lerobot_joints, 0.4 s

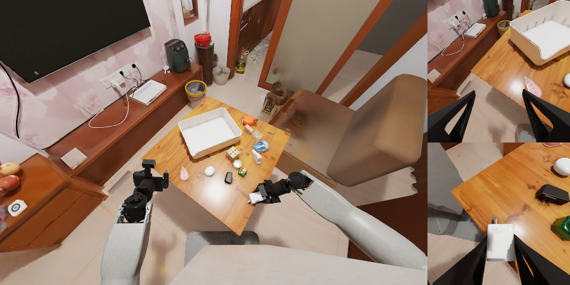R joints 7 -50 29 111 6 -7 65, 315 -148 26, -14 65 -74, 98 22 0, 46. L joints -33 12 9 -131 5 45 2, 402 322 137, 79 8 -60, -2 -99 -15, 89. Torso joints -345. Base. Head 0 57. Camera 160 62 753, 55 0 -84, -1 -100 0
{"right_j1.pos": 7.4, "right_j2.pos": -50.0, "right_j3.pos": 29.0, "right_j4.pos": 110.7, "right_j5.pos": 5.9, "right_j6.pos": -7.4, "right_j7.pos": 64.9, "right_grip.pos": 51, "left_j1.pos": -33.5, "left_j2.pos": 11.9, "left_j3.pos": 9.4, "left_j4.pos": -130.6, "left_j5.pos": 5.1, "left_j6.pos": 45.4, "left_j7.pos": 2.1, "left_grip.pos": 99, "t1.pos": -345.0, "forward.pos": 0.0, "left.pos": 0.0, "turn_left.pos": 0.0, "pan.pos": 0.0, "tilt.pos": 56.9}

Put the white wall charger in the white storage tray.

{"right_j1.pos": 7.4, "right_j2.pos": -52.0, "right_j3.pos": 26.9, "right_j4.pos": 115.6, "right_j5.pos": 3.8, "right_j6.pos": -11.1, "right_j7.pos": 66.3, "right_grip.pos": 1, "left_j1.pos": -33.5, "left_j2.pos": 11.9, "left_j3.pos": 9.4, "left_j4.pos": -130.6, "left_j5.pos": 5.1, "left_j6.pos": 45.4, "left_j7.pos": 2.1, "left_grip.pos": 99, "t1.pos": -345.0, "forward.pos": 0.0, "left.pos": 0.1, "turn_left.pos": 0.0, "pan.pos": 0.0, "tilt.pos": 56.9}
